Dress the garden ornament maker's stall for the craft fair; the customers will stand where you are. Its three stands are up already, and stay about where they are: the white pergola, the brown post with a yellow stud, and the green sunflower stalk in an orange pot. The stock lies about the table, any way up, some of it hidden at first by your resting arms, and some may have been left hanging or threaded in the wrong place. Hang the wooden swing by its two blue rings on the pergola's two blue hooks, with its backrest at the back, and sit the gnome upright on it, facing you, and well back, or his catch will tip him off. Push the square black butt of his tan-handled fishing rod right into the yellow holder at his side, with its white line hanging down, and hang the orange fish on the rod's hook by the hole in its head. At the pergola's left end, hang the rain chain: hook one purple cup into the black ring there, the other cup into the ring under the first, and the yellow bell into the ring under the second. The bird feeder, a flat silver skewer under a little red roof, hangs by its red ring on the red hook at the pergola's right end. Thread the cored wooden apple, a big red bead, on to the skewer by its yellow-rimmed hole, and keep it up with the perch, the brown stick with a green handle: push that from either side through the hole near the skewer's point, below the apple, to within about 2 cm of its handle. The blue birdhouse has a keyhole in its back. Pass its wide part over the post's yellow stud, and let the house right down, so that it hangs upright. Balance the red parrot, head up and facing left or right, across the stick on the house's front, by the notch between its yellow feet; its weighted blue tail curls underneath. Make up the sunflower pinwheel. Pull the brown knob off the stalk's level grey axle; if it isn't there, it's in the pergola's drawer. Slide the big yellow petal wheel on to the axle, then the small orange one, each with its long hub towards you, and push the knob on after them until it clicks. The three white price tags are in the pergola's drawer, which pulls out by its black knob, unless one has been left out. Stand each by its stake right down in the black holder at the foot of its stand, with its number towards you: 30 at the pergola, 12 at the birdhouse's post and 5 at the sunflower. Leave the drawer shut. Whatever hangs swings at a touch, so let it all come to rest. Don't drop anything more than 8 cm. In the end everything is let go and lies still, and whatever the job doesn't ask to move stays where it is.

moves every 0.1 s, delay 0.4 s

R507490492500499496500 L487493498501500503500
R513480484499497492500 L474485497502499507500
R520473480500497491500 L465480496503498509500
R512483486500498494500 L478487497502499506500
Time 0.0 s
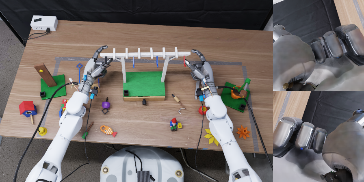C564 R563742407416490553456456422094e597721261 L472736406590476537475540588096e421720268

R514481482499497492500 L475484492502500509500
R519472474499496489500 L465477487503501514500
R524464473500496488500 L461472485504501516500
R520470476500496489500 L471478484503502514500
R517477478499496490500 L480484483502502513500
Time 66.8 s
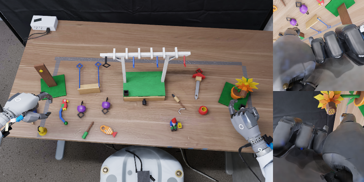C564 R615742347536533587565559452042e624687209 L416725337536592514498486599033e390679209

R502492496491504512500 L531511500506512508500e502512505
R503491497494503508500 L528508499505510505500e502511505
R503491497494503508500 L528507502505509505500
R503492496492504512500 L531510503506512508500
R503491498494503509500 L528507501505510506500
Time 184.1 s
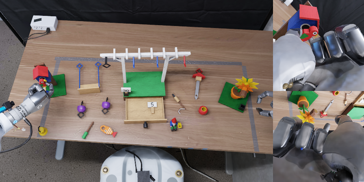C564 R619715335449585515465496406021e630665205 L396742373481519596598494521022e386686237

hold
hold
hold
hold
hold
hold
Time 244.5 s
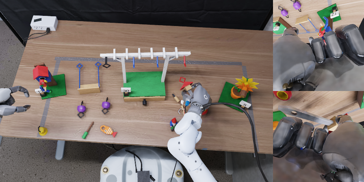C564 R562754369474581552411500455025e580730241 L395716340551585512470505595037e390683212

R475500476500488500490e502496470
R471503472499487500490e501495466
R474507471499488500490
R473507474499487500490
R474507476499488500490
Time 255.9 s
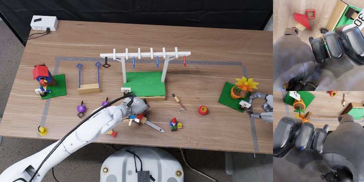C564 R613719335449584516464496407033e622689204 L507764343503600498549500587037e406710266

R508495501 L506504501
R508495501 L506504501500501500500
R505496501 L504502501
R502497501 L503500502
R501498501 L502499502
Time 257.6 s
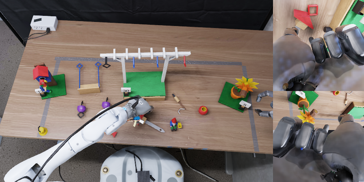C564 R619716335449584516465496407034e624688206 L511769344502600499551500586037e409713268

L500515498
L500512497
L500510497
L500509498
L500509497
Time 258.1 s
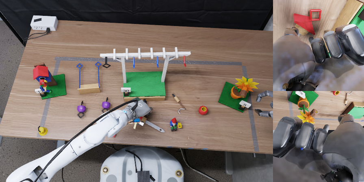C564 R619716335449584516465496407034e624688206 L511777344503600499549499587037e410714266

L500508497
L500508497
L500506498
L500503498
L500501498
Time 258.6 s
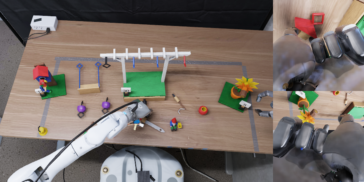C564 R619716335449584516465496407034e624688206 L511780344503600499549499587037e411715265

hold
hold
hold
hold
hold
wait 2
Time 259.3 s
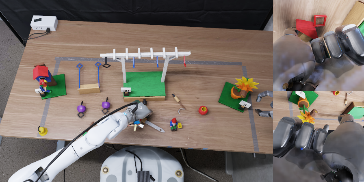C564 R619716335449584516465496407034e624688206 L511781343503600499549500587038e411715265

L500500500500500500461
L500500500500500500461
L500500501500500500477
L500500501500500500477
L500500500500500500477
hold
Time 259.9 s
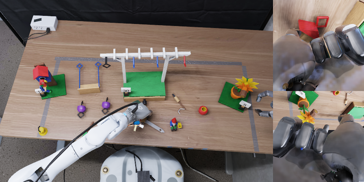C564 R619716335449584516465496407034e624688206 L511781343503600499549500587025e411715265

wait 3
L502478500
L504456500
L509452505508504501490
L510463507514508504490
L513474502515510505490
L515474501515511505490
L516473501516511505490
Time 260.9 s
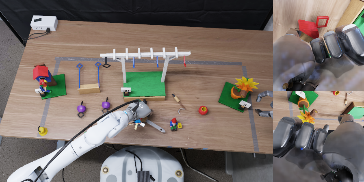C564 R619716335449584516465496407034e624688206 L513770343502600502550498587025e411714266

L517471502516510505490
L518473502515510505490
L518473504515510505490
L518474505515511506490
L519475506515511506490
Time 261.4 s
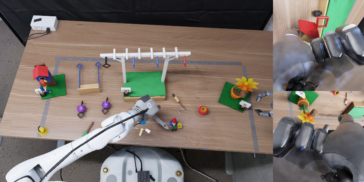C564 R619716335449584516465496407034e624688206 L518758345496596526563482575025e410713269

L519476508516510507490
L519478509515509508490
L519479509514510508490
L519480511515510508490
L517482513515509508490
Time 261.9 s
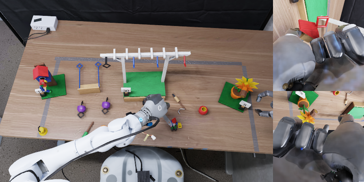C564 R619716335449584516465496407034e624688206 L526746348492583555579471555025e412712275

L518484513515509508490
L518485515515509509490
L518487515514509509490
L518487517514508510490
L518488518515506511490
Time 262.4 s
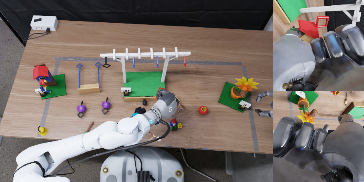C564 R619716335449584516465496407034e624688206 L534738352492567574589471536025e416711282

L519490519515506511490
L520492519514507511490
L517494519513506511490
L514494517511504509490
L512496513509504507490
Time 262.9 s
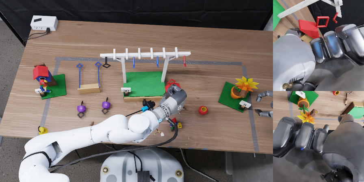C564 R619716335449584516465496407034e624688206 L543732361493542591597481516025e423708292

L508497508505503504490
L506498506504502504490
L506497507505502504490
L507498506505502503490
L506498506504502503490
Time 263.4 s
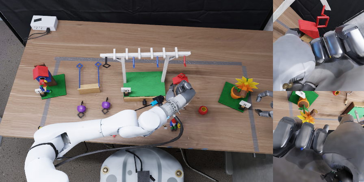C564 R619716335449584516465496407034e624688206 L549730368495525597599492507025e429705298

L506498505504502503490
L506497506505502503490
L505499505504501503490
L504499503
L502498501
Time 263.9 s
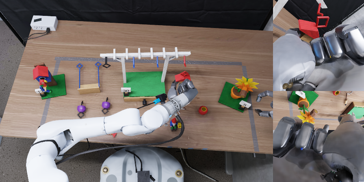C564 R619716335449584516465496407034e624688206 L551729372497517599600498503025e431704301

hold
hold
hold
L500499503
L500500506500501499490
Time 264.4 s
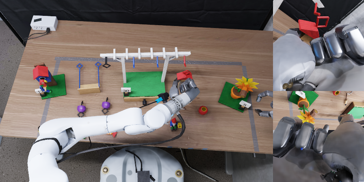C564 R619716335449584516465496407034e624688206 L553729373497513599600500503025e433703302

L500500508
L499499510500500498490
L499499508
L498499507
L499500507500500499490
L499499509500500498490
L499499510
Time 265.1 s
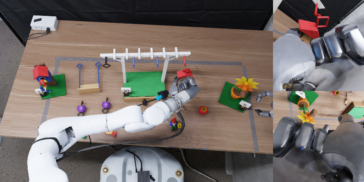C564 R619716335449584516465496407034e624688206 L553729376498514599600498502025e433703302

L499499508
L499499507
L500500507
L500500506
L500500506
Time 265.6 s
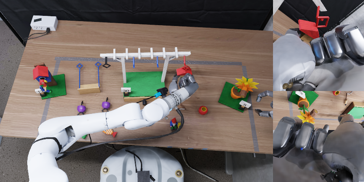C564 R619716335449584516465496407034e624688206 L553729379499514599600497502025e433702303

L501500506
L501499505
L500499506
L501500507
L500500506
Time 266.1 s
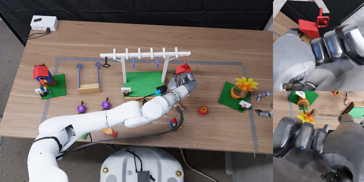C564 R619716335449584516465496407034e624688206 L553730381499514599600497502025e433702303

L501500503
L501501501
L501502500
L501504499
L501506499
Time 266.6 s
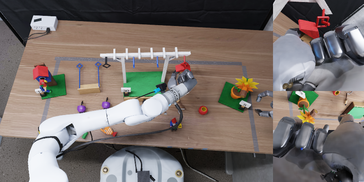C564 R619716335449584516465496407034e624688206 L553731384499514599600497502025e434702304

L501506499
L501506498
L502506498
L502506498
L500500500
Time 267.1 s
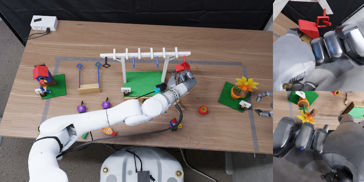C564 R619716335449584516465496407034e624688206 L553731384499513599600497502025e434702303

hold
hold
hold
hold
L500500500501500500526
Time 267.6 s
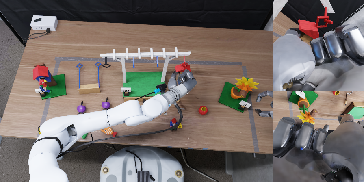C564 R619716335449584516465496407034e624688206 L553732384499514599600496502025e434702303

L500500500501500500526
L500501500500500500520
hold
hold
hold
hold
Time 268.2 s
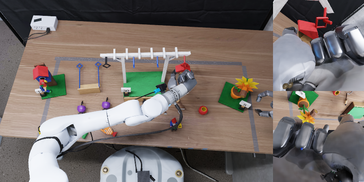C564 R619716335449584516465496407034e624688206 L553732384499513599600496502046e434703303

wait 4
R486504499500496499500 L501498485
R471508498501493499500 L501496470
R462511497501491499500 L503495459
R474509497500494499500 L503498471
R475509497500494499500 L495499483497499498500
R469510498501493499500 L485498490495496496500
R462512496500491499500 L481496490495495495500
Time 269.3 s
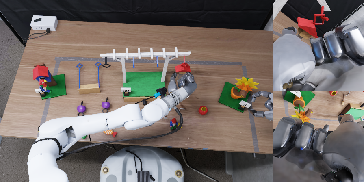C564 R611718335449585513472498404034e624688207 L552731376498513599600497502046e432704301

R473508497500494499500 L488497493497497497500
R474507498501494499500 L489498495495496496500
R469509498501493499500 L487497496492494494500
R461511496500491499500 L484496496491493493500
R473507497500493500500 L489496498495496495500
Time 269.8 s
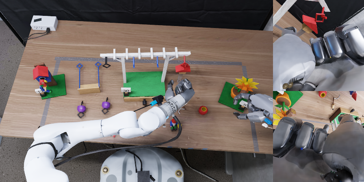C564 R597722335449586508482498402034e624689208 L547730370495519598599492507046e428705298

R474507498501494500500 L487497497495496495500
R470509499501493499500 L482497495492494493500
R461511496500491499500 L479496496491493493500
R473507497500494499500 L485495498495495495500
R474507497501494499500 L485496498495495495500
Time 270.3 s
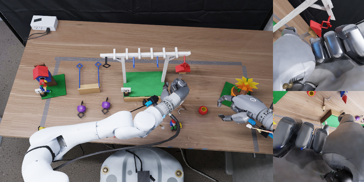C564 R584726335450587504493500400034e625689211 L541730368489532594598486517046e425707294

R469509498501493499500 L482497495492494494500
R461511496501491499500 L478496496492493493500
R474507497500494500500 L485495498495495495500
R474507497500494500500 L485497497495495495500
R469509499501493499500 L483497496493494494500
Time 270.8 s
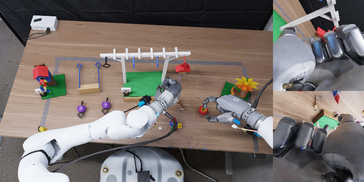C564 R569730334452588498505501400034e626688215 L533729366483546587594480529046e420707291

R462511497501491499500 L478496496492493493500
R473507497500493499500 L485496498495495495500
R474507497500493499500 L484496498495495495500
R469508498501493499500e501503521 L482497495492495494500
R462510496501491499500e499506525 L478495496491493494500
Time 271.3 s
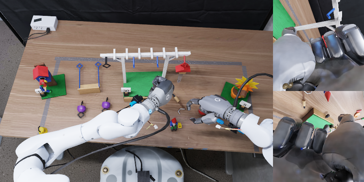C564 R554735334453588494517502401034e628688223 L524728365480559578588475541046e415707287

R473505497501494500500 L484495499495495496500
R474505499501494500500 L485496498495495495500
R469508499501493499500 L482498495493494494500
R462510497501491499500 L478496496492493493500
R473505498501493499500e491517517 L485496498495495496500
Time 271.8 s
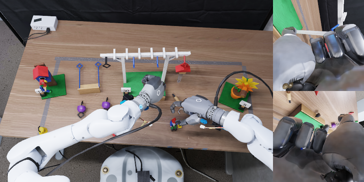C564 R540738333456589489528502404034e629689233 L516727364479569569582474551046e410705284

R472504498501494500500e488521517 L483496499495495496500
R467506499501493500500 L482497495493495494500
R461508497500491500500 L477496497492493493500
R473504499501494500500 L485497498495495496500
R473504499501494500500 L482496498496494496500
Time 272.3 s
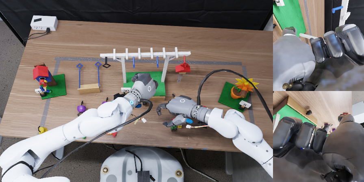C564 R527743333460590485538502408034e627694243 L509727361480579558575474561046e405703280

R468508498501493499500 L479497494494493493500
R461508497501491500500 L473496495493492493500
R473504498500494500500 L481497497496495496500
R474505498500494500500 L481496497497494495500
R469508499501493499500 L478498493495493493500
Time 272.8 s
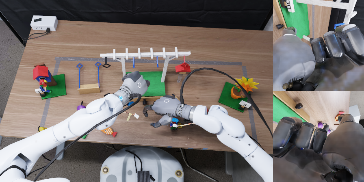C564 R514746332463591482548502412034e621703251 L500726360483586547566475570046e400700276

R461509496501491499500 L472498493494492493500
R473505498501494500500 L480498496496494496500
R473505498500494500500 L480498496497494496500
R469509499501493499500 L478498493495493493500
R461509496501491499500 L471497493494491493500
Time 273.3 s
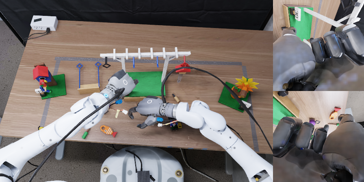C564 R499751332467592478558502419034e611710261 L490725358488592536555476580046e393693269

R474506497500494499500 L479498496496494496500
R474506498500494499500 L480499495497495496500
R469509498501492499500 L477499494495493493500e501508473
R461509496501491500500 L469499494494491493500e504516469
R474505498501494500500 L480500495495493494500
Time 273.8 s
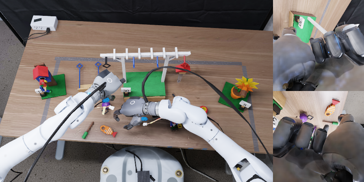C564 R484755331471592475568502427034e599715272 L478723356494596526542478588046e387686259

R474506498501494499500 L479499496496493494500
R469509499501493499500 L477498494495493493500
R462509496501491499500 L471498494494491492500
R475506498500494499500 L479498496496494495500
R474506499501494499500 L479498496496494495500
